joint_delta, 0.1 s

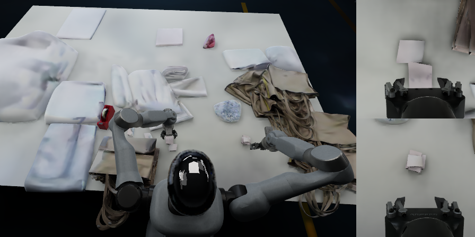R joints 82 35 -160 103 124 -29 4, 413 -483 142, 25 -1 -97, 0 -100 1, 68. L joints 152 70 -75 -76 4 -25 46, 521 110 29, 0 0 -100, -11 99 0, 76. Camera -155 41 1343, 55 1 -84, 3 -100 2

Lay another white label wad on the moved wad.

R500500500500500500500501 L505502501506503500497499
